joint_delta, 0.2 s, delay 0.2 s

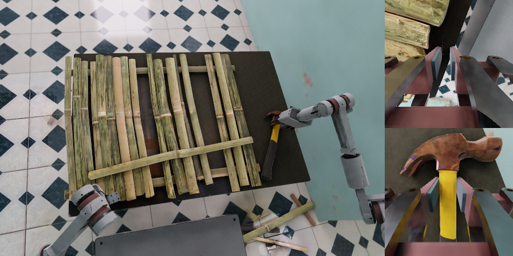R joints 135 -55 -115 -80 36 100 40, 555 -477 17, 22 -12 -97, -46 -89 0, 25. L joints -94 -87 141 -125 -7 126 16, 316 219 16, -3 1 -100, -94 -33 3, 13. Camera 256 90 873, 34 -21 -92, -15 -97 17

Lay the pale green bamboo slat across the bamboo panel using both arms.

R501501501498501500498475 L500498497501502501499487
